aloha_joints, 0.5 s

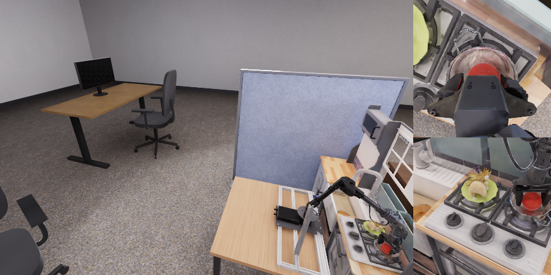R joints -13 23 5 1 62 -44, 356 -76 55, 1 1 -100, 51 -86 0, 52. Camera -249 -997 997, -31 84 -46, 94 34 0
[-0.228, 0.405, 0.082, 0.017, 1.081, -0.765, 0.94]

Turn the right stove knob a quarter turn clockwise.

[-0.276, 0.176, 0.299, 0.016, 1.078, -0.851, 0.93]
